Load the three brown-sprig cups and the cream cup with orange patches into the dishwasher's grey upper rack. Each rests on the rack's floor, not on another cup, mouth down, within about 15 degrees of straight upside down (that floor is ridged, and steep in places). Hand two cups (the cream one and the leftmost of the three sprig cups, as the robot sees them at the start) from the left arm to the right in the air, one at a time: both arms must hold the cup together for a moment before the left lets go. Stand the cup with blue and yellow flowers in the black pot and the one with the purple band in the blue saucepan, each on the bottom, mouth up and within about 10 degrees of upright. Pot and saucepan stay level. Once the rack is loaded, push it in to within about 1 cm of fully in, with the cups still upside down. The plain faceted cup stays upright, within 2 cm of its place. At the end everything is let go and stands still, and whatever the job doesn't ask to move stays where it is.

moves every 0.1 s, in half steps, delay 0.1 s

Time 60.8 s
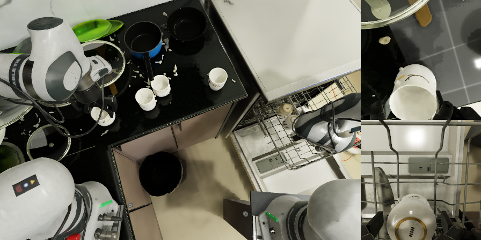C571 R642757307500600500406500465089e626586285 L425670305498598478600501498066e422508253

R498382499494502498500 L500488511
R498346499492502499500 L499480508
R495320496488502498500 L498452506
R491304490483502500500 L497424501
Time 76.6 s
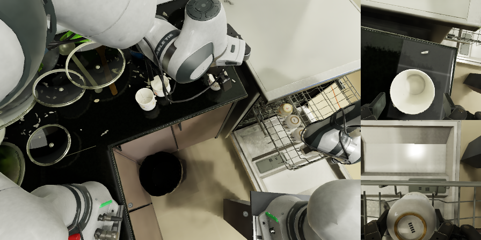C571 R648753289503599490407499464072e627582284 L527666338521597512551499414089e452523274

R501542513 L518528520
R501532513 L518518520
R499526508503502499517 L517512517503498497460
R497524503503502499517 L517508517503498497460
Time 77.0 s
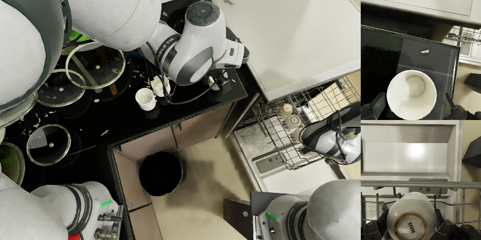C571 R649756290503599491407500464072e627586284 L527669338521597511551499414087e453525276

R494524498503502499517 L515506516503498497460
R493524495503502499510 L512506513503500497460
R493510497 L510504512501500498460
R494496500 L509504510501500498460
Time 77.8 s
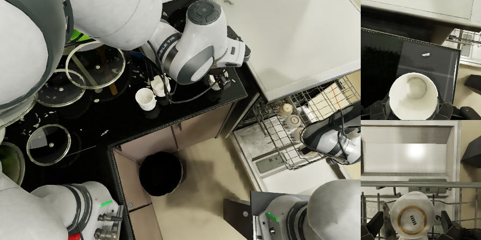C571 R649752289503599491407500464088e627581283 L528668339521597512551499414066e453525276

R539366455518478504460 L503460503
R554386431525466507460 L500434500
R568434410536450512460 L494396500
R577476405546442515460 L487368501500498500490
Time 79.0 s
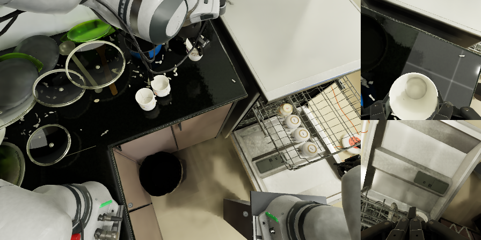C571 R665742270491597522429509430001e656577226 L504643357518597517568500427066e439514265

R512528519 L353492588498470499490
R511520515 L357490591501468498490
R510518514 L360492594499470497490
R507518515 L363498598499472497490
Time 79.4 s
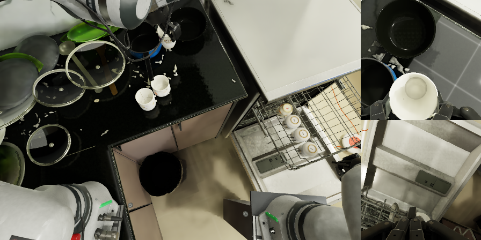C571 R666745272491597522429510430001e656580226 L481643370515597521580501440066e434514267

R506518513 L377512593499478497490
R503514510 L391526589498484499490
R502510507 L424534570498492499490
R501502503 L452536554
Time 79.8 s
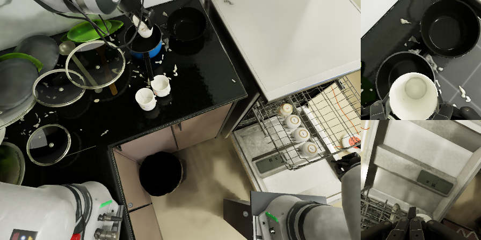C571 R667747273491597523430511430001e656582226 L460643382512597523587501451066e431516271

L480526537
R503494499 L495516526
R501494498 L502506518
R499494497 L501502513
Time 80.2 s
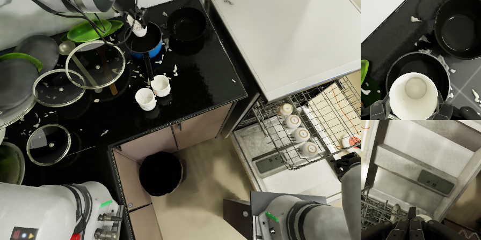C571 R667747274491597524430511430001e656584226 L456647386511597523588501452066e430518276

R498496499 L501502513
R498496499 L500502511
R497496501 L500504506
R496496500 L499504502
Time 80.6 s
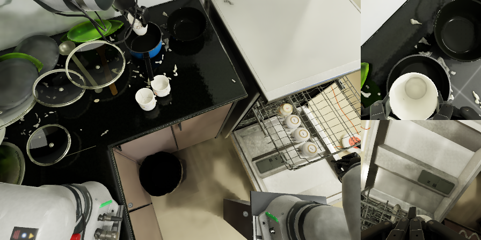C571 R667747274491597524429511430001e656584225 L456646388512597523587501452066e430519276

R496496499
R496496499
R498496499
R498496499
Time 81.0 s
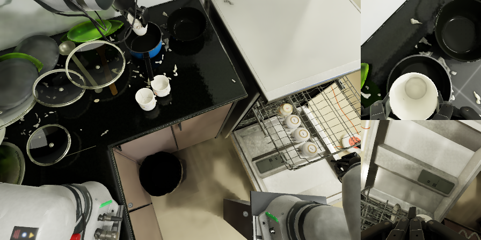C571 R667747274491597524429511430001e656584225 L456647388512597522587500451066e430519277

R501496498
R501496498
R501496498
hold
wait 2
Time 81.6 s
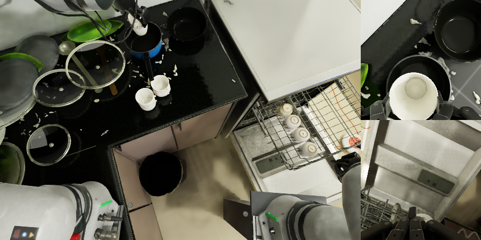C571 R667747274491597524429511430001e656583225 L456647388512597522587500451066e430519277

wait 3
R500502500 L500508500
R499502502 L500516500
R496502509501502503500 L499540502
R496502516 L499562502
R493502523503502503500 L500582506
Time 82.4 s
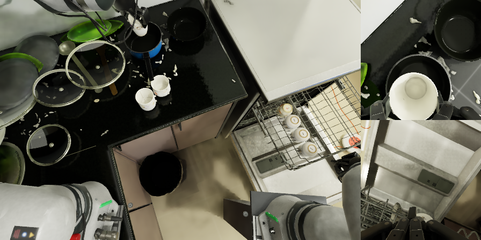C571 R667747274491597524429511430001e656583225 L456649387512597521587500451066e430520278

R491502531 L502594511
R489504534505502504500 L501590513
R487506536 L503582514
R484508541505502504500 L503566514
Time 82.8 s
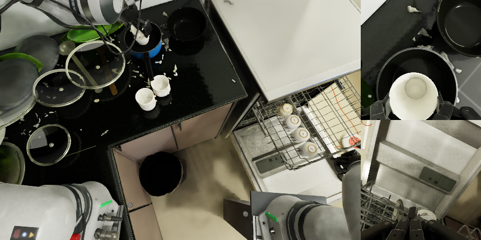C571 R666746277491596526430512430001e656583226 L456660386512597520588499452066e430524283

R483510545505502504500 L504554517
R479512556507504505500 L504540517
R473512571509504505500 L504530517
R462512601512504507500 L503520514
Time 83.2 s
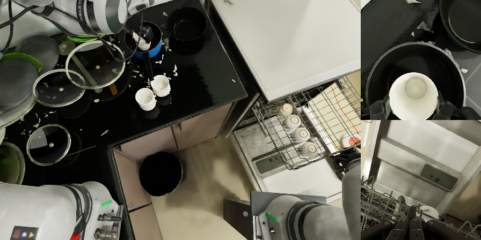C571 R665745279490596527430513430001e656583226 L456667386512597520588499452066e431528287

R452512632516504508500 L503514514
R441512662518504509500 L504512512504500500514
R434510680520504510500 L504512512504500500514
R430510690522504510500 L504512512504500500514
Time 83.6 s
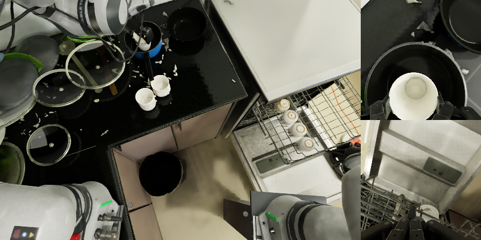C571 R662745288489595530430514430001e656585228 L456668387512597520588499452069e431529288

R430510692522504510500 L504514512504502500508
R430508690524504511500 L503502510
R434508685524506509500 L502486507
R435508683524506509500 L500450500500502500509
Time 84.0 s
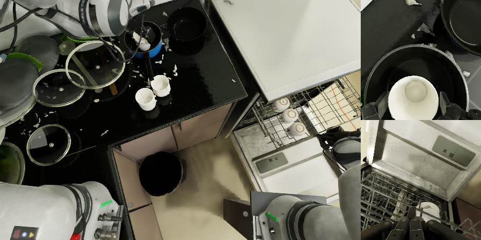C571 R655745307485592537430517430001e655590235 L456669388512597522587500452080e431529288

R436508681522506508500 L501420492500502500509
R436508681522506510500 L502398456498512499506
R436508681522508510500 L503384420497522501500
R439506672522508510500 L503398362496536500500
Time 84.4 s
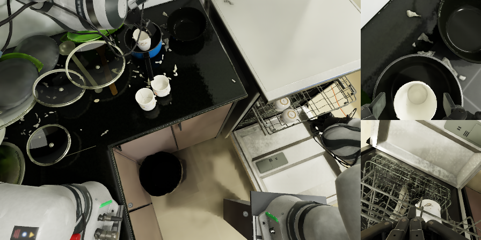C571 R648746326482588544430520431001e653597241 L458661389514596524586500449089e430526285

R443506662520508510500 L502416315495548502500
R450506644518508509500 L500436280495556502500
R458508629514508508500 L498448262497560503500
R464506613512508507500 L495454259498562506500
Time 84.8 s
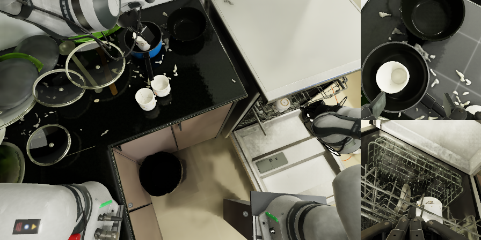C571 R642745342480584550429524433001e651604246 L461650371521596519572499431089e428515269

R468506601510508508500 L494456261500564506500
R471506589508508507500 L491474281500556506500
R475506584506508507500 L489494301500548504500
R477506579506506507500 L490524340500532504500
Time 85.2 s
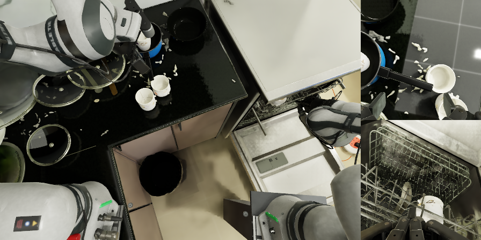C571 R638746350480582553429525434001e649608249 L464647341525596512548498412089e429507249

R478506575504506506500 L492546373500522504500
R479506573504506506500e474526539 L494548414501512503500
R479506573504506506500 L495544445501506503500
R478504571505504504500 L494528470
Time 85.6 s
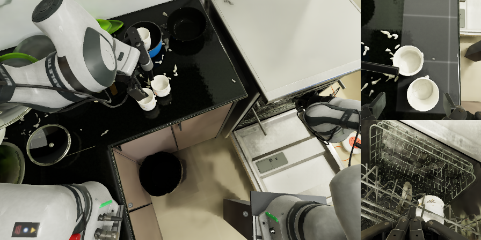C571 R637746355479581555428525435001e647609251 L463653324525596509538499407089e430506240

R476504568505504504500 L497516484
R479504561505504504500 L497506490
R481504555505504504500 L499502491
R483504549505504504500 L500500494
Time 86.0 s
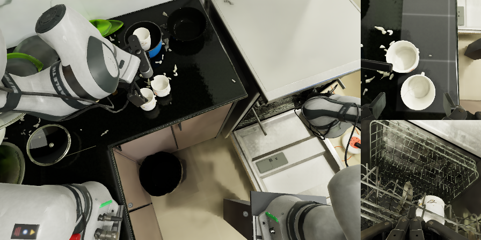C571 R636746358479581555428525436001e646610254 L463656322525596509537499407089e431506242

R484504547503504503500 L500500494
R484504547503504503500 L498500493
R484504547503504503500 L498500493
R484504547503504503500 L498500495
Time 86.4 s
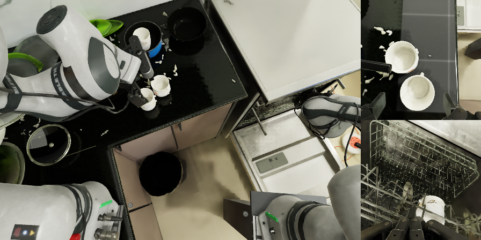C571 R636746358479581555428525436001e646610254 L463656321525596509537499407089e431506242

R484504547503504503500 L497498497
R482504547503504503500 L498496499
R482504547503504503500 L497496501
R482504547503502503500 L498496499
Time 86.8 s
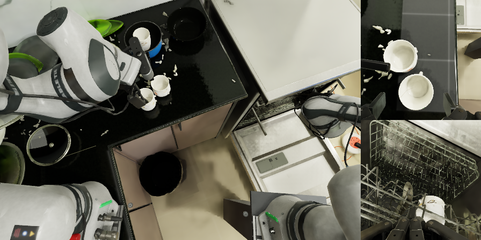C571 R636746358479581555428525436001e646610254 L463656321525597509537499407089e431506242

R482504547503502503500 L500496500
R482504547503502503500 L500496500
R482504547503504503500
R482504547503504503500
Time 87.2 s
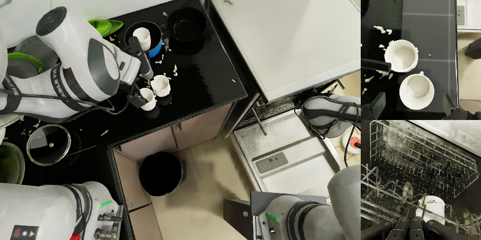C571 R636746358479581555428525436001e646610254 L463656321525596509537499407089e431506241

R482504547503504503500
R488502532 L501508498
R494502517 L503514499
R509498476499504502500 L506532502
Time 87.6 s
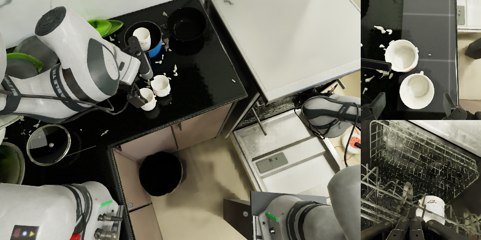C571 R636746358479581555428525436001e646610253 L463656321525596509537499407089e431506241

R525494435497504501500 L508550507
R540482383492502499540 L505564508499504502500
R551470337484500498540 L507574511
R550438322476500495540 L508574512
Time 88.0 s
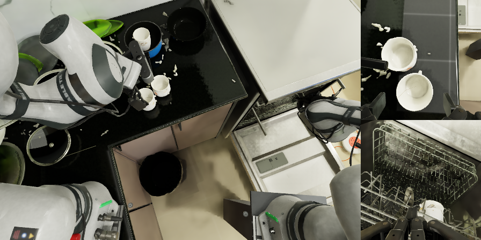C571 R641745351481581555427526437009e649606249 L462660320524596510537500407089e432507245

R546408323472498494540 L510570514
R533386346468498494540 L512560513
R523374365466498494540 L512548513
R511392397470500495540 L512534513
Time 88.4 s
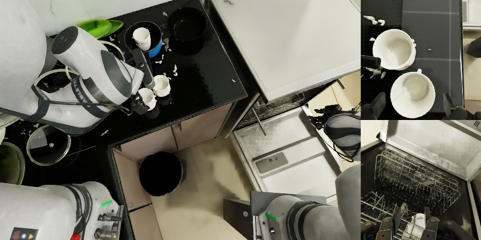C571 R650735328485587547428523434045e654589241 L462667320524597509537500407089e433509255

R503416420473502498539 L510524514
R494452448478502500530 L508514514501502498460
R490480470484502503521 L508510514501500498460
R489498485488502504512 L507506511501500498460
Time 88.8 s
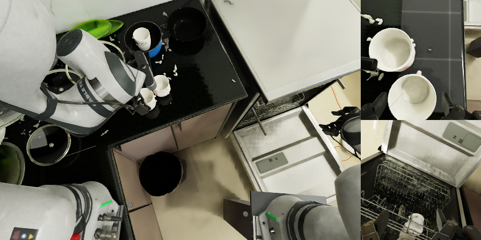C571 R653722318488591539429520432082e652570241 L463669320524597509537499407081e434510258

R490506492490502503500 L507506511500502500460
R494510493492504503500 L505504510500502500460
R495508496492504503500 L505502510500502500460
R498506499493502502500 L505500510500502500460
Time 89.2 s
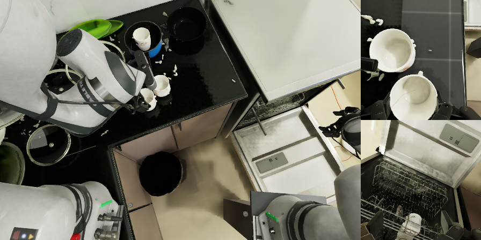C571 R652722316487592538429518432090e652568242 L463669320524597509537499407065e434510258

L505498510500500500460
R504500501 L503492508
R506500500 L502484505
R506502500 L499458502
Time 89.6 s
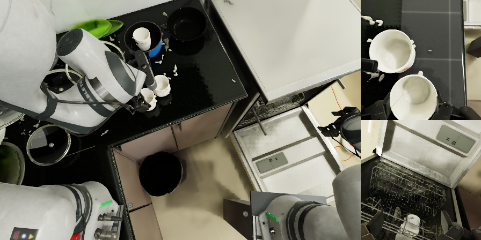C571 R651722316487593535428516432090e651567244 L463669320524597509536500407065e434510257

R504502500 L498432495
L499396497
L500370500499496497490
L509372527500488500490
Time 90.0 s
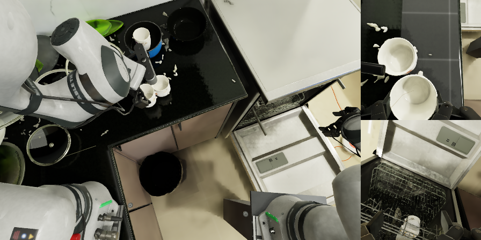C571 R652722316487593535428516432090e651566244 L464661322524597509536500407065e432508249

L514386552500480500490
L530424595499470502490
L551460631497464501490
L568488660496458500490
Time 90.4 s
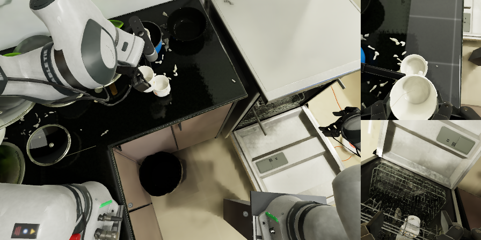C571 R652722316487593535428516432090e651566244 L467644330523596514544502410065e430506236

L580510680493454497490
L585522693493452495490
L588530702494452493490
L588532709494452493490
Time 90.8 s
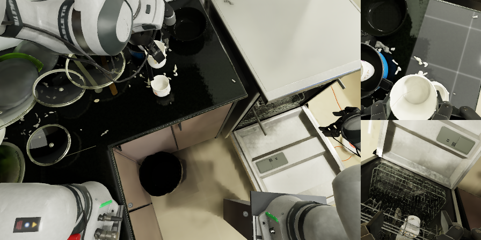C571 R652722316487593535428516432090e651566244 L476640351518597518562503422065e431508251

L588532709496450494490
L585536705495452496490
L582538702494454498490
L573548686494464498490
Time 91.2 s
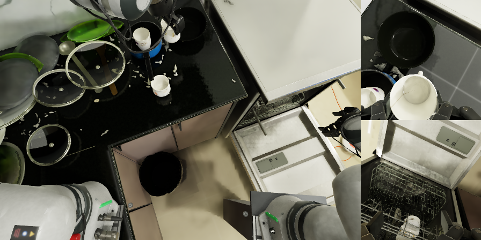C571 R652723316487593535428515432090e651567244 L489641377516596522579501438065e434517272

L563556673496470500490
L544560638496480500490
L527560609497486503490
L510550574497492503490
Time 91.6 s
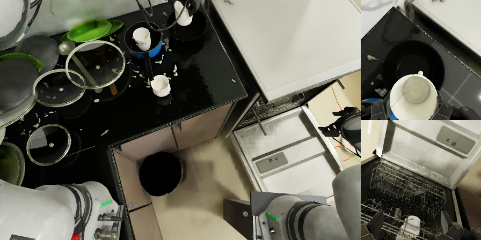C571 R652723316487593535428515432090e651567244 L499644397515596523586499449065e440529286

L499538549497494503490
L492526533497496503490
L489520524499496504490
L487520518
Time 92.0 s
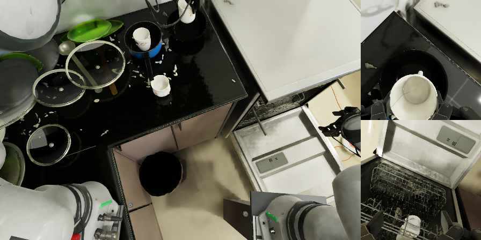C571 R652723316487593535428516432090e651567244 L501647402515596523587498450065e442535291

L485522516499496504490
L488522515
L494518511
L497510507
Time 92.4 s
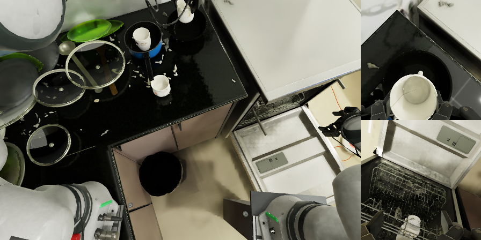C571 R652723316487593535428516432090e651567244 L499649404513597523587500452065e443536292

hold
hold
L499494497
L500494496
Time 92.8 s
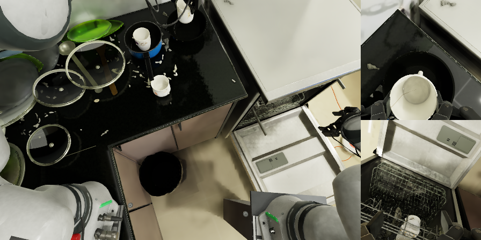C571 R652723316487593535429516432090e651567244 L499650405513597523588500452065e443538294

L498496495
L498496495
L498496495
L498496495
L498496495
L498496495
L498498495
L498498493
L500500494
